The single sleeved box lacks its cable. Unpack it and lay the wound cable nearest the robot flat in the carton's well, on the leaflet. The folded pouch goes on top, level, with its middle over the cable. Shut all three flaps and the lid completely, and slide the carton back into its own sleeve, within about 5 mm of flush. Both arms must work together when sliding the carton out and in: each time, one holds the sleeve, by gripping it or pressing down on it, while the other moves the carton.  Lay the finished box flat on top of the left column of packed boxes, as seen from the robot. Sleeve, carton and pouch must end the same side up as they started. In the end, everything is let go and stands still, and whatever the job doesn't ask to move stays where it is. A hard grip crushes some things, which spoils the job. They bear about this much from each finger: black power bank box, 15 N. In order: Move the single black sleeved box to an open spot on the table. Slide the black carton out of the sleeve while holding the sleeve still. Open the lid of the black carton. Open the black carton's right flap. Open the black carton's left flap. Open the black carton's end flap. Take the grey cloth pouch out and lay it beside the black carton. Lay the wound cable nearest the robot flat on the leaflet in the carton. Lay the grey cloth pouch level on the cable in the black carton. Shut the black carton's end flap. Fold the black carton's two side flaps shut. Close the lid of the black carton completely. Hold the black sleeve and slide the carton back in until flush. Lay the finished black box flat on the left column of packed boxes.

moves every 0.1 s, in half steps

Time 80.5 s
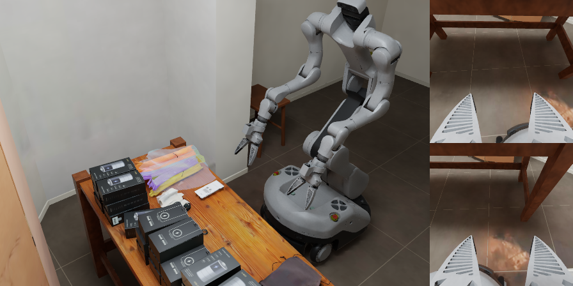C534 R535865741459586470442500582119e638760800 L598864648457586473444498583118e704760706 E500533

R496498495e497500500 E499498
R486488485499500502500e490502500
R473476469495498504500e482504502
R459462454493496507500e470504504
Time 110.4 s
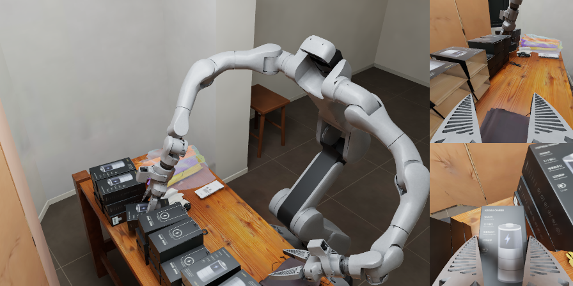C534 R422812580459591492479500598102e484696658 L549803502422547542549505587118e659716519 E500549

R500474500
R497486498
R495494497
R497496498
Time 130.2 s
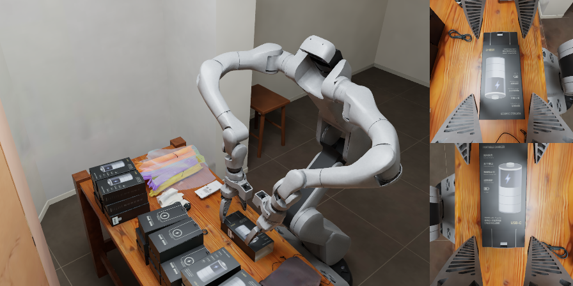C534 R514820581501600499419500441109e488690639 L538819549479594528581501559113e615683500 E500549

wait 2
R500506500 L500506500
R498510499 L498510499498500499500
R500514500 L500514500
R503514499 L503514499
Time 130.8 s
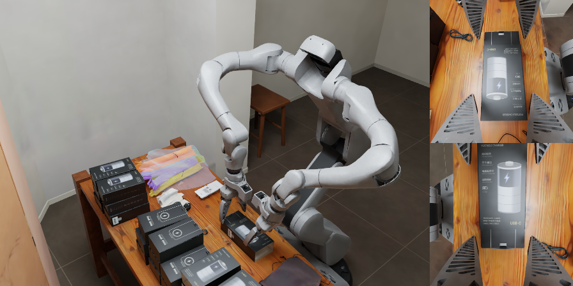C534 R514821580501600499419500441109e488691639 L537820548479594527581501558113e614683500 E500549

R503512499 L504514501
R500510500 L503512502
R498510499 L503510502
R498510499 L503510502
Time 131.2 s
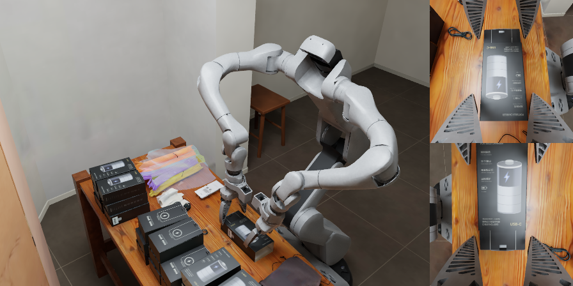C534 R514823580500600499419500441109e488692639 L537822548479594527581501559113e613684500 E500549

R502510501 L503510502
R502510501 L503510502
R500508500 L503510502
R500508500 L504510501
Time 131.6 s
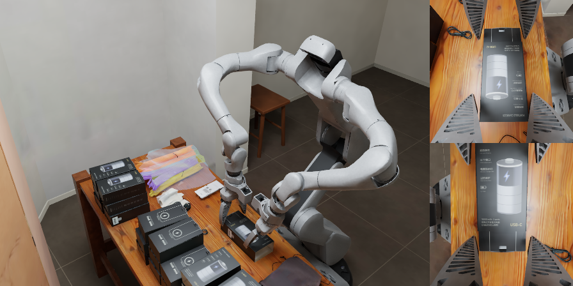C534 R514824580500600499419500441109e489692638 L537823548479594527581501559113e613684500 E500549

R502508501 L504510501
R502508501 L503510502501498498500
R500508500 L505510503
R500508500 L505510503
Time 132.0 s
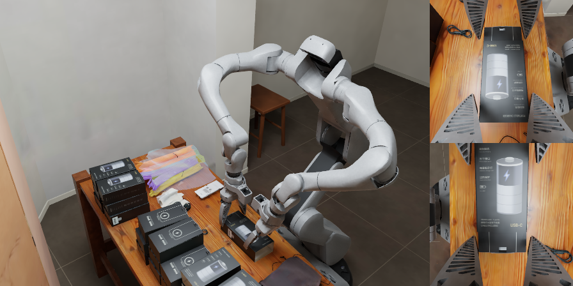C534 R514825580500600499419500441109e489693638 L537824548479594527581501559113e612685500 E500549

R502508501 L503510502
R502508501 L503510502
R500508500 L502508504
R500506500 L503506502
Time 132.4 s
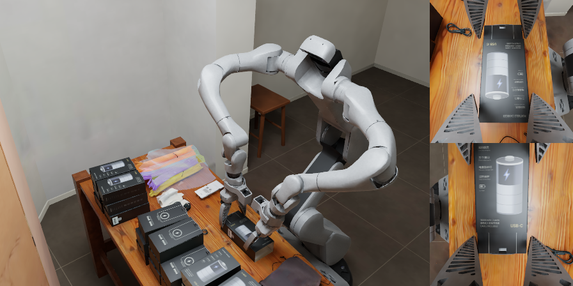C534 R514826580500600499419500441109e489694638 L537825548479594527580501559113e612685500 E500549

R502504501 L505504503
L505504503
L503504502
L503504502
R502502501502498501495 L503502502501500498495
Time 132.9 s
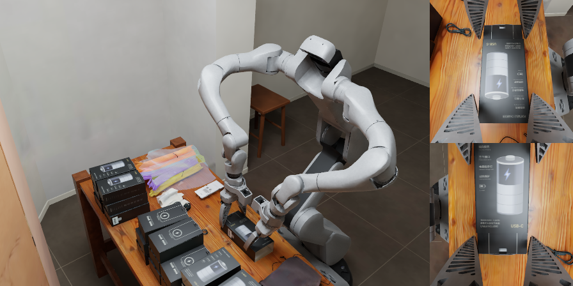C534 R514826580500600499419500441107e489694638 L537825548479594527580501559112e612686500 E500549

R500500500502498501495 L503502502501502498495
R499500502500500500495 L503502502500502500495
L500500500500500500495
L500500500500500500495
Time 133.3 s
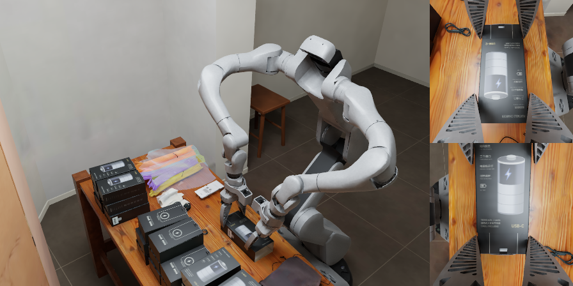C534 R514826580500600499419500441101e489694638 L538825548480594527581500559104e612686500 E500549

hold
hold
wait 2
R500500500500500500495 L500500500500500500495
R500500500500500500495 L500500500500500500495
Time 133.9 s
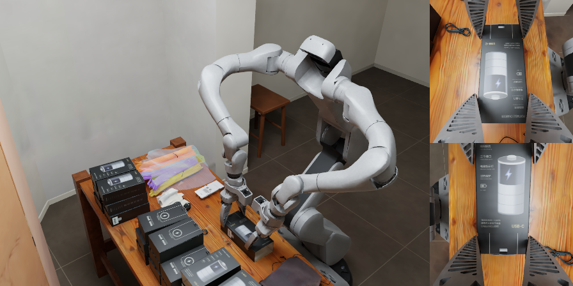C534 R514826580500600499419500441100e489694638 L538825548480594527581500559102e612686500 E500549

R500500500500500500495 L500500500500500500495
R500500500500500500508 L500500500500500500508
hold
hold
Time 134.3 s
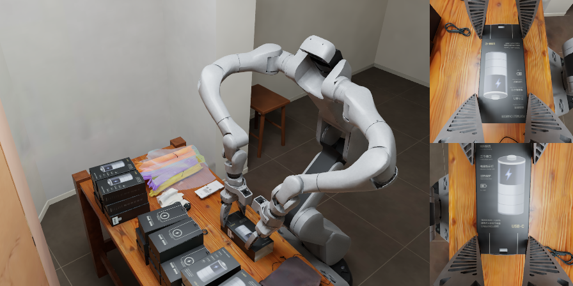C534 R514826580500600499419500441100e489694638 L538825548480594527581500559101e612686500 E500549

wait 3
R500500500500500500505
R500498500
R493498507
R487498515
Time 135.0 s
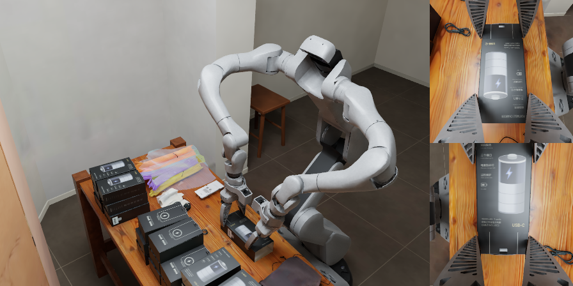C534 R514826581500600499419500441100e489694639 L538825548480594527581500559101e612686500 E500549

R482498519
R481498521
R480498523
R480498523
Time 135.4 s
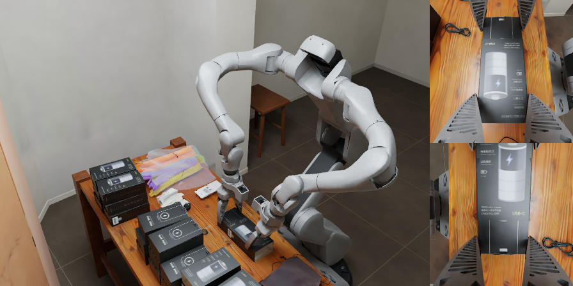C534 R510826586500600499419500441100e487692643 L538825548480594527581500559101e612686500 E500549

R481498521
R481498521
R484498516
R483498518
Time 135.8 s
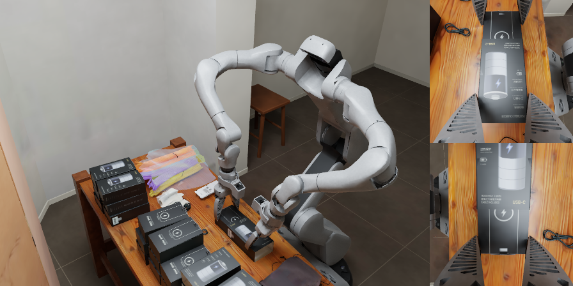C534 R508826590500600499419500441099e485690647 L538825548480594527581500559101e612686500 E500549

R481498521
R480498523
R480498523
R477498523
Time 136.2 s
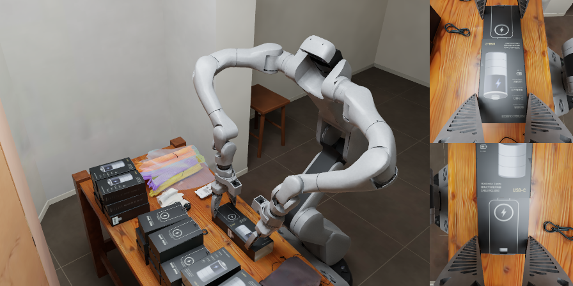C534 R504826595500600499419500441099e484689652 L538825548480594527581500559101e612686500 E500549

R477498523
R484498516
R484498516
R482498519
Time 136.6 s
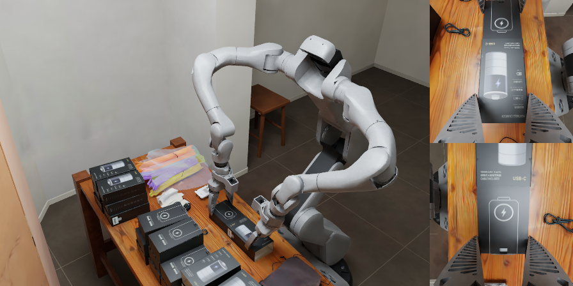C534 R501826599500600499419500441099e483687656 L538825548480594527581500559101e612686500 E500549

R480498523
R478498521
R479498520
R482498519
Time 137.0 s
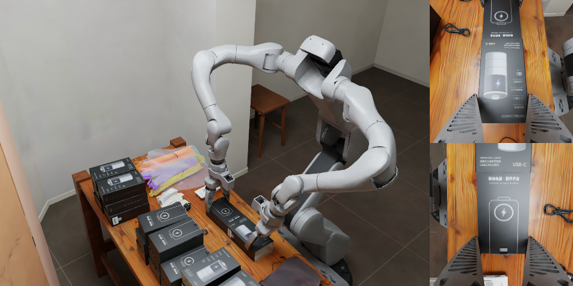C534 R498826603500600499419500441099e482685660 L538825548480594527581500559101e612686500 E500549

R484498516
R490498508
R490498508
R488498511
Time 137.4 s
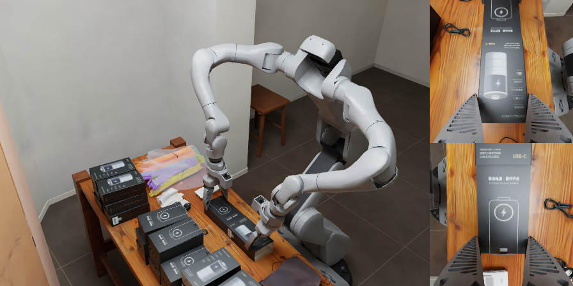C534 R496826606500600500419500441099e482685663 L538825548480594527581500559101e612686500 E500549

R488498511
R489498509
R490498508
R490498508
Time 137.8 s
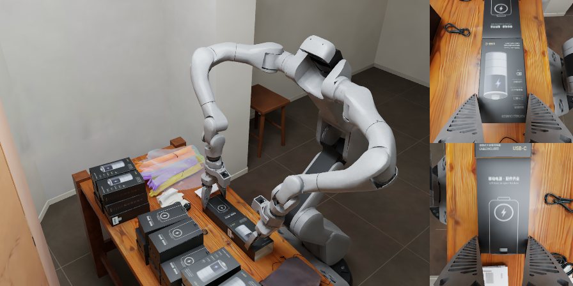C534 R494826608500600500419500441099e482684665 L538825548480594527581500559101e612686500 E500549

R491498506
R494498505
R494498505
R492498504
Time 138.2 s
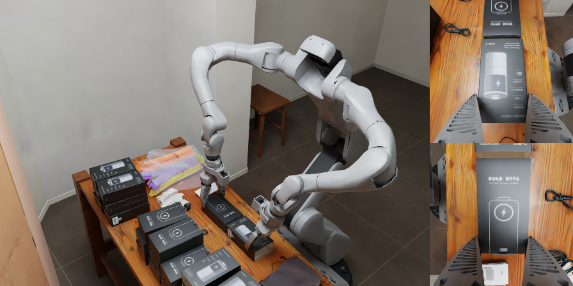C534 R493826610500600500419500441099e482683666 L538825548480594527581500559101e612686500 E500549

R493498503
R494498501
R495500504
R495500504
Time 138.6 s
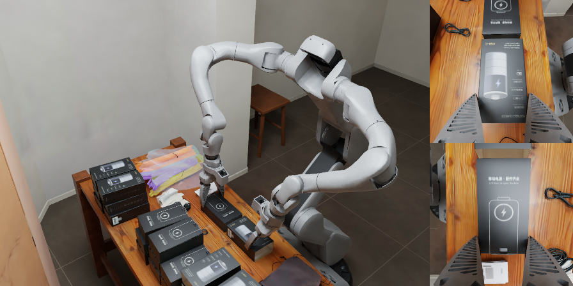C534 R492826611500600499419500441099e482683667 L538825548480594527581500559101e612686500 E500549

R496498502
R495498504
R493498503
R493498503
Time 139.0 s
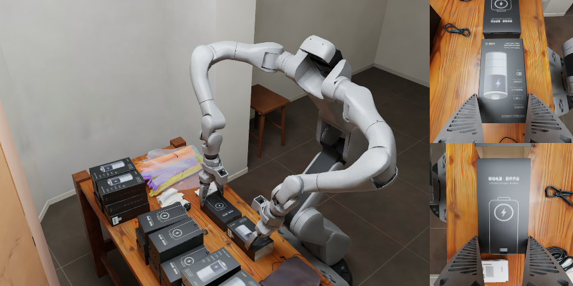C534 R491826612500600500419500441099e482682668 L538825548480594527581500559101e612686500 E500549

R493500503
R494500501
R496498502
R495498504
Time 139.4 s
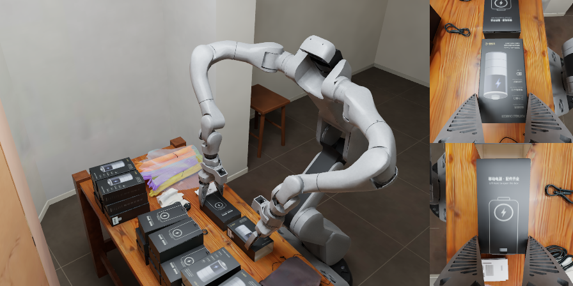C534 R491826613500600499419500441099e482682669 L538825548480594527581500559101e612686500 E500549

R494498501
hold
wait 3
R498494499503500502500 L500500500500500500514
R497490501507500504500 L500498500500500500513
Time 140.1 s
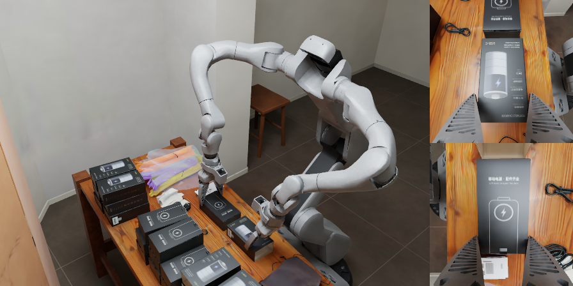C534 R490826613500600501420500441099e482682667 L538825548480594527581500559109e613686500 E500549

R499482497512500508500 L496488507508500506508
R499476497512500511500 L492480512518500512500
R501476498514500512500 L492478512523500516500
R504478501515500510500 L498480511523500516500
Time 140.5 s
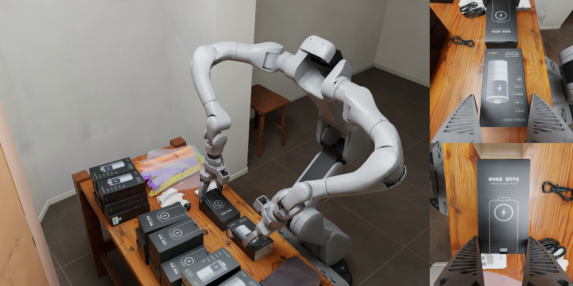C534 R490821612492599509419499441099e482681659 L535821550472588538581501559113e619686500 E500549

R504478501515498510500 L497480512522500515500
R504478501515498510500 L497480512522500515500
R504478501515500510500 L497480512523500516500
R503480499515500510500 L497480512523500516500
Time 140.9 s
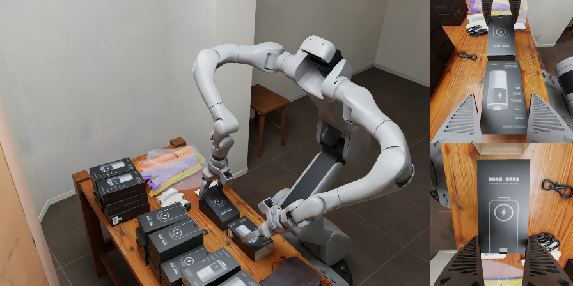C534 R490816612485597519419499441099e484681649 L534817552463578550581501559113e625687500 E500549

R503488499508500506520e511484455 L500488507513500509500
R504498501503500502520e507482476 L501496503
R499498494500498500512 L501498503
L499496504
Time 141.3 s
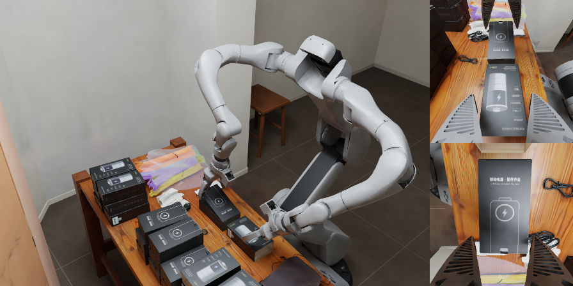C534 R491815612484596522420500441117e486679644 L534816553461575553581501559113e626688501 E500549

L498496503
L498498503
L499498504
R499502502488500492500
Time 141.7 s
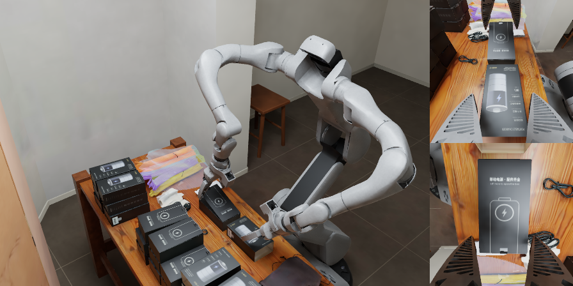C534 R491815612485597520420500440117e485678647 L534816553461575553581501559113e626688501 E500549

R497504505475500483500
R497502508470502477500
R498500503468502476500 Le489492498
R497500501468502476500 Le487490498
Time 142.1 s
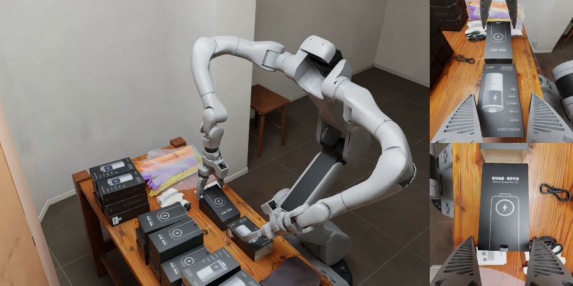C534 R489817614499600501420500440117e483674669 L535816554461575554581500559113e626688500 E500549

R498498499468502476500 L487492491
R499498497470502477500 L496498495
R497498498470502477500
R493500500469502479500 L503504499
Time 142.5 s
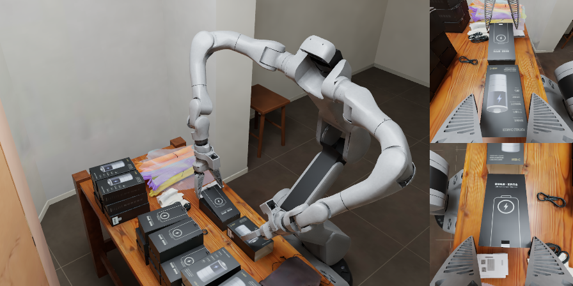C534 R489818615515597480420500440117e487675690 L534816553461575553581501559113e625687500 E500549

R492500502467502478500
R493502503468502476500e541560581
R497506508471502475500e538568562
R502512518472504476500
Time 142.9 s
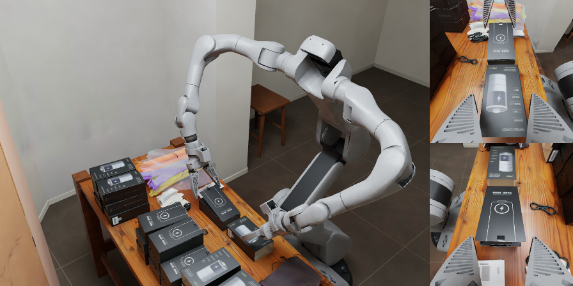C534 R487817615530586459420499440117e493686704 L534816553461575553581501559113e624687500 E500549

R502512518472502476500 Le488492499
R502510516471500475500 Le487490498
R506514519471500475500 L489492495
R514518519486498485495
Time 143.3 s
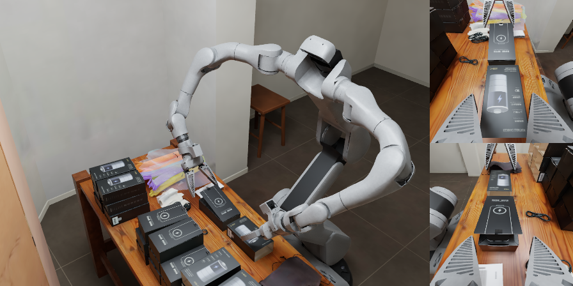C534 R486818616541571443419499441116e495697704 L534816553460575553581501559113e623686500 E500549

R518518517499498494495 L504502501
R506502502501500498490 L506504502
R503500499500500500490 L504502501
R502500501500500500493
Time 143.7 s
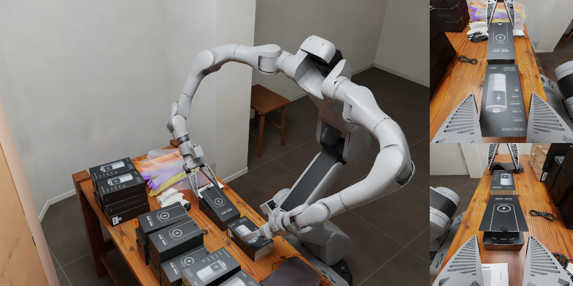C534 R487819617542571443420500441102e495698704 L534816553461575553581501559113e623686500 E500549

hold
hold
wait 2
R500500500500500500495
R500500500500500500495
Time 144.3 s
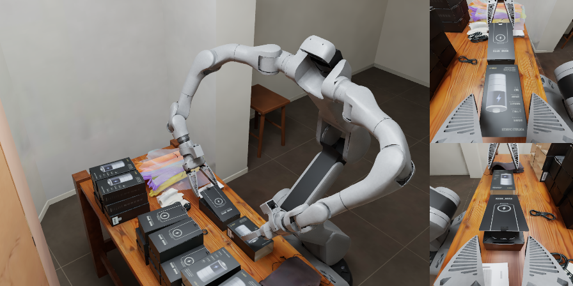C534 R487819617542571443420500441097e495698704 L534816553461575553581501559113e623686500 E500549

R500500500500500500490
R500500500500500500490
R500500500500500500492
hold
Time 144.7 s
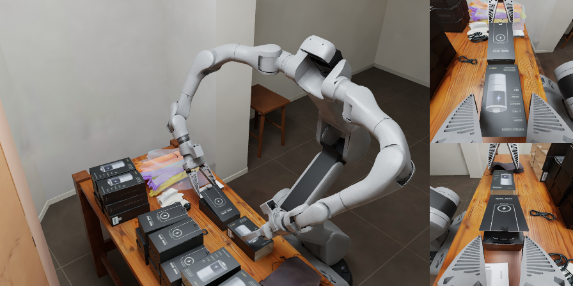C534 R487819617542571443420500441084e495698704 L534816553461575553581501559113e623686500 E500549

hold
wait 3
R500500500500500500495
R500500500500500500495
R500502500500500500490
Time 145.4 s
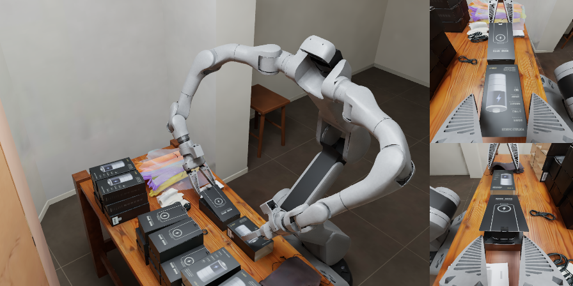C534 R487819617542571443420500441076e495698704 L534816553461575553581501559113e623686500 E500549

R500502500500500500490
R500500500500500500493
hold
hold
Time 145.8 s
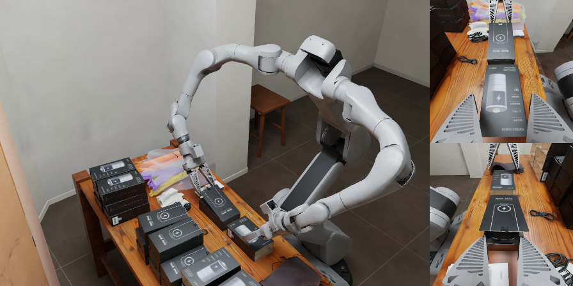C534 R487819617542571443420500441067e495698704 L534816553461575553581501559113e623686500 E500549

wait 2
R502490497
R504478493
R503470492
R501468491
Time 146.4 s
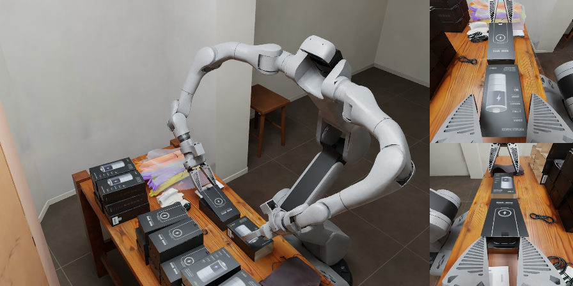C534 R488815616542571443420500440067e496696706 L534816553461575553581501559113e623686500 E500549

R500478493
R500478493
R503474495 Le487492498
R503470492 Le484490499
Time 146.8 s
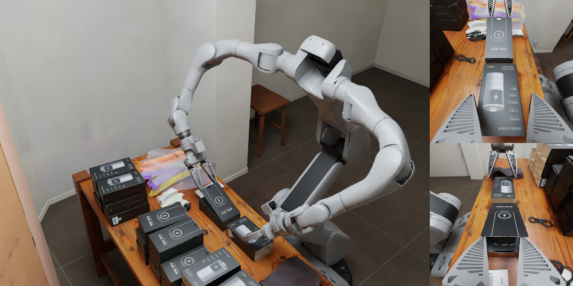C534 R489810615542571443420500440067e497693708 L535816553461575553581500559113e622685500 E500549

R504468491 L489492495
R502478494e499482502
R501478491e496482499 L503502502
R502470479 L504504501
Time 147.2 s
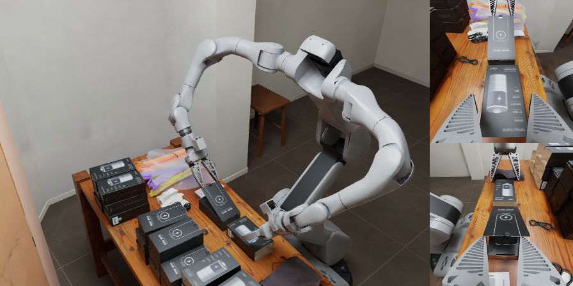C534 R491806614542571444420500440067e497690709 L534816553461575553581501559113e622684500 E500549

R505468479
R507470483
R506472485
R507472486 Le487492498
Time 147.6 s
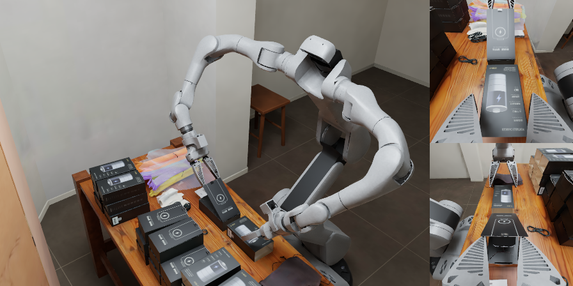C534 R492801611542571443420500441067e498687711 L535816553461575553581500559113e621684500 E500549

R509472487 Le486492500
R505480489 L491494496
R506482487498500499500
R511482483497500498500 L503502502
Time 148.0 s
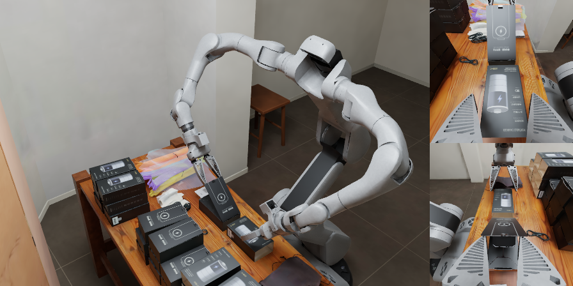C534 R494797609542570443420500440067e499686712 L534816553460575553581501559113e620683500 E500549

R513478480 L504502501
R513478480496500495500 L503502502
R512476479496500495500
R513478477495500497500 Le486492500
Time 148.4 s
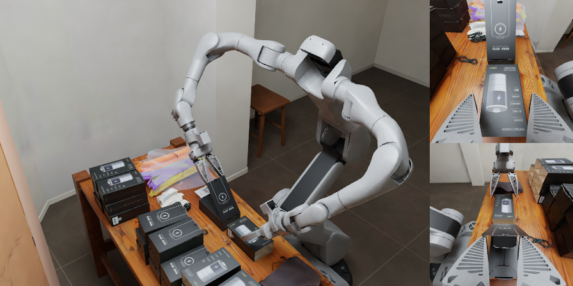C534 R497793606544568442420501440067e499686712 L535816553461575553581500559113e619683500 E500549

R513476477 Le484490499
R508480481 L492494494
R508482481495502497500
R513484477495502497500
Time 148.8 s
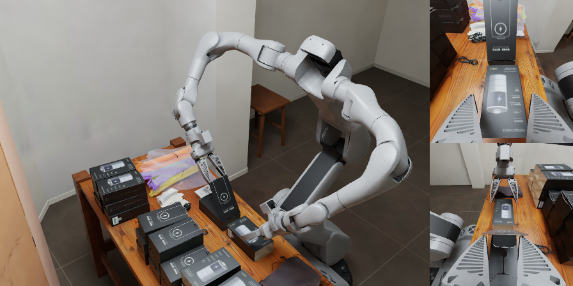C534 R499790602545566440420500440067e499685712 L534816553460575553581501559113e618682500 E500549

R517484475495502497500 L503502499
R515482474493500496500
R514482473493500496500
R517484475496500495500
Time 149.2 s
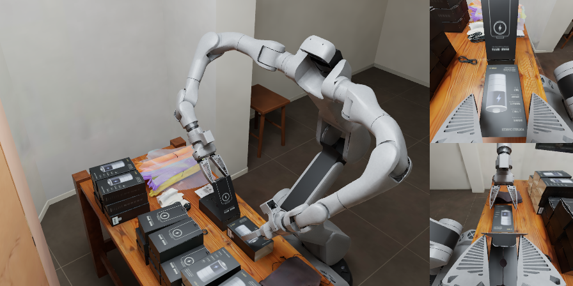C534 R502787598546563438420500440067e499685711 L534816553461575553581501559113e618682500 E500549

R519484476496500495500 Le486494500
R511490483 Le486494500
R512492482497502498500 L492496497
R517490475495502497500
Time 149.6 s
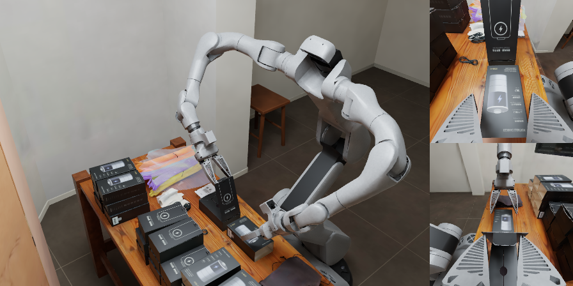C534 R504786594547561437420500440067e498685710 L534815553460575553581501559113e616681500 E500549

R519490472493500496500 L504504501
R521492473493500496500 L504502501
R520492475496500495500 L503502502
R519492476496500495500
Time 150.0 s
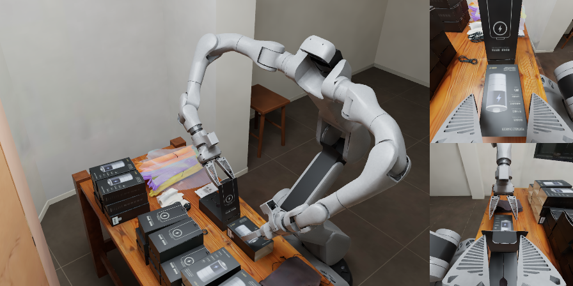C534 R508784590549558435420500440067e496686708 L534816553461575553581501559113e616681500 E500549

R517492478495500497500
R516494480
R515494478496500495500 Le487494501
R512496482496500495500 Le487494501
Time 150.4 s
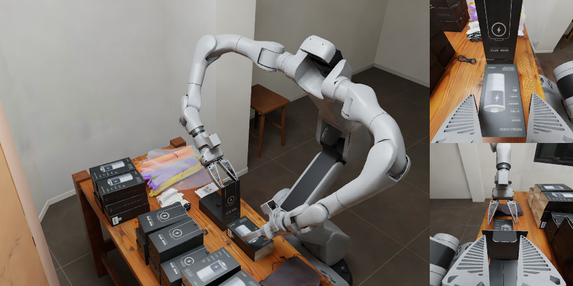C534 R511784586550556434420500440067e495686707 L535816553461575553581500559113e615680500 E500549

R512500486 L493496496
R510498485497502498500
R508496484 L503502499
R509496487495500497500
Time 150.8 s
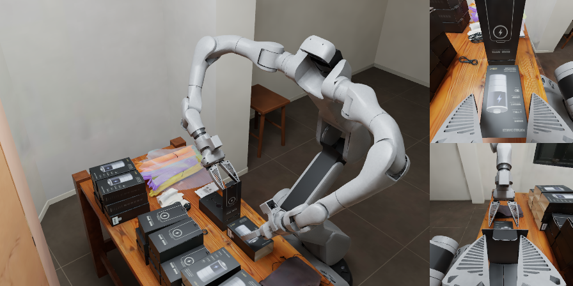C534 R512784584550554433420500440067e494687705 L534816553461575553581501559113e615680500 E500549

R509496487
R505498489
R505496489498502496500
R505496489
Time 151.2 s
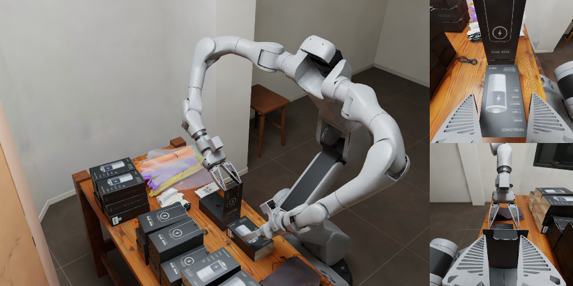C534 R514784582551552432420500440067e494688704 L534816553461575553581501559113e615680500 E500549

R504498491
R502498489
R501498491
R503496492497500498500
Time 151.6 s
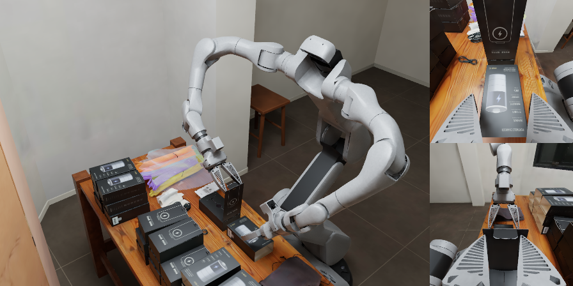C534 R514784581551552432420500440067e493688703 L534816553461575553581501559113e615680500 E500549

R503496492
R503498492 Le490496500
R501498491 Le488496499
R501496491 L496498499
